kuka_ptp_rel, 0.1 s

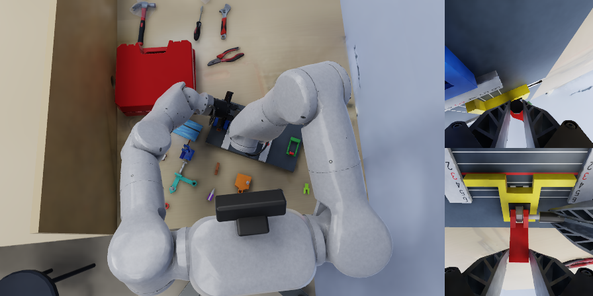R joints 25 -99 -71 -106 27 39 21, 441 -122 89, 57 -27 -77, 43 90 1, 19. L joints 22 -82 35 -33 124 47 45, 452 -83 48, -16 -84 -52, 83 -39 39, 11. Camera 22 50 1057, 30 -3 -95, -10 -99 0

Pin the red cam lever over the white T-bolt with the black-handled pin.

R: PTP_REL {A1 0.05, A2 0.00, A3 0.00, A4 -0.02, A5 0.00, A6 -0.06, A7 0.01}
R: GRIP(0.0)
L: PTP_REL {A1 0.28, A2 -0.22, A3 -0.08, A4 0.29, A5 -0.16, A6 0.28, A7 -0.06}
L: GRIP(0.0)
